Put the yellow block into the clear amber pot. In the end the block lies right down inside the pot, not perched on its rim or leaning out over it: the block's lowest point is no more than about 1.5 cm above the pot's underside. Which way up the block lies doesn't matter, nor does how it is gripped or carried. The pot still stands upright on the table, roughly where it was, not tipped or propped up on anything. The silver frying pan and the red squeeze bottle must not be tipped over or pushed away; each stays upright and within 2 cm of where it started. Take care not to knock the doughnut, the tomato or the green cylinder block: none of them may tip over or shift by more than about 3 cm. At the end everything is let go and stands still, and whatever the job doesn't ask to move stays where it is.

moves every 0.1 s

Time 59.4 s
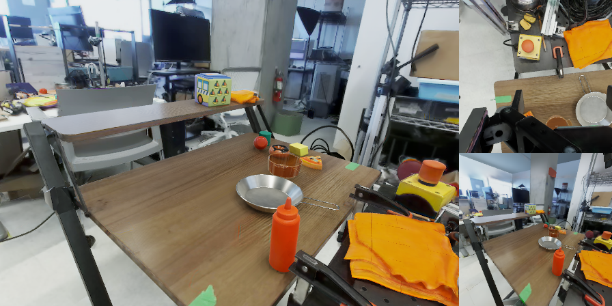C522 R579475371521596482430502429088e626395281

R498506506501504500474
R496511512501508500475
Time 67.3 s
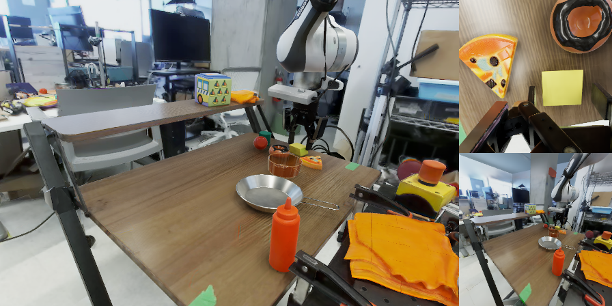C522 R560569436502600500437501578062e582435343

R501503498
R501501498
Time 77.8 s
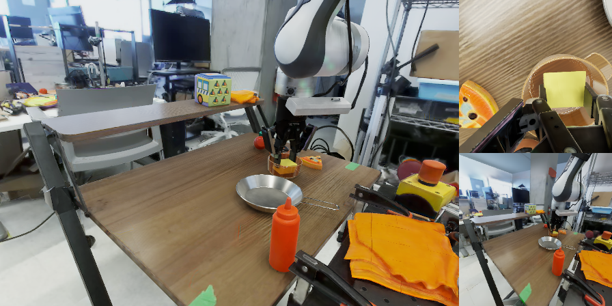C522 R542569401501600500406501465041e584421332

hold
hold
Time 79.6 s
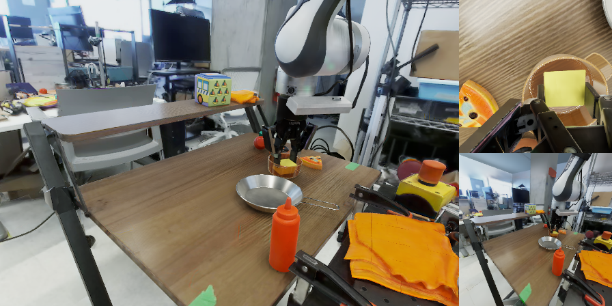C522 R542568401500600500407500464044e585420332

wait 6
R501495499
R502489498
R502475498
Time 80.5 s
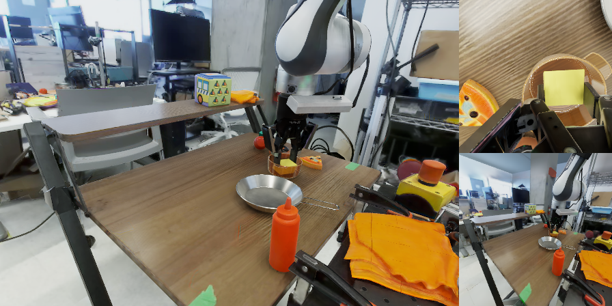C522 R541567401500600500407500464044e585419331

R502463498
R502452497
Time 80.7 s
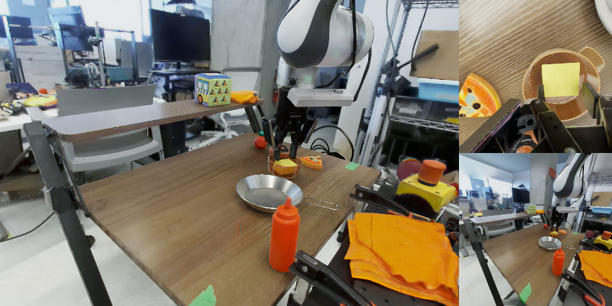C522 R541562401499600501406500465044e586417329

R504445496
R505449495
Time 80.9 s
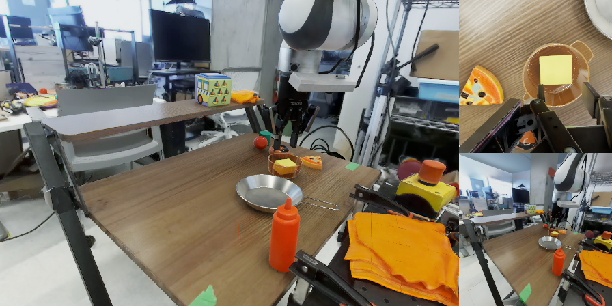C522 R540555402498600502406499465044e589413326

R506455494
R507467494498500498540
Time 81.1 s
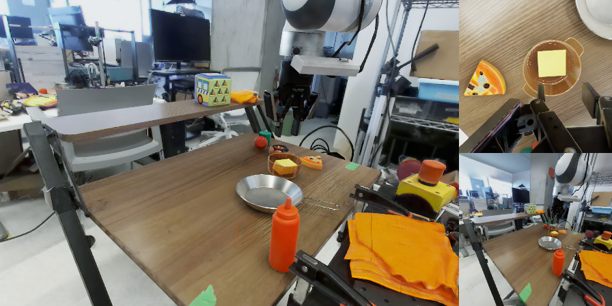C522 R540548401498600501406498465045e591410323

R507478495498500497540
R507488496498500497540
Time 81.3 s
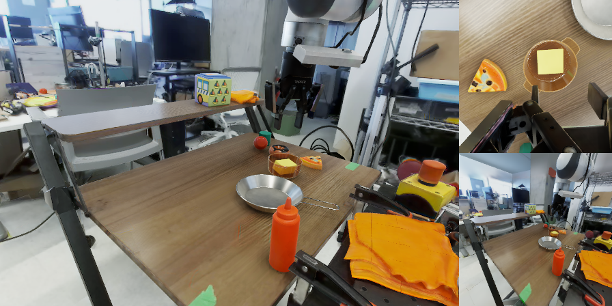C522 R540544401497600501406498465060e593408321

R507495497499500497532
R507499498499500497523
